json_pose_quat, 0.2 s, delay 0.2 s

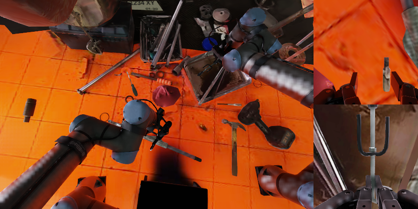R 686 -260 61, 0 0 -100, 83 56 0, 7. L 327 123 76, -4 -25 -97, -75 64 -14, 51. Camera 263 151 755, 23 -4 -97, -5 -100 3
{"right": {"position": [0.686, -0.260, 0.061], "rotation": [0.003, -0.472, -0.882, 0.000], "gripper": 0.007}, "left": {"position": [0.327, 0.123, 0.076], "rotation": [0.069, 0.409, -0.903, 0.109], "gripper": 0.051}}

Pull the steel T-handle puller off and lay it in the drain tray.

{"right": {"rotation": [0.002, -0.471, -0.882, 0.001], "gripper": 0.000}, "left": {"position": [0.470, 0.198, 0.074], "rotation": [-0.044, 0.257, -0.965, 0.042], "gripper": 0.050}}
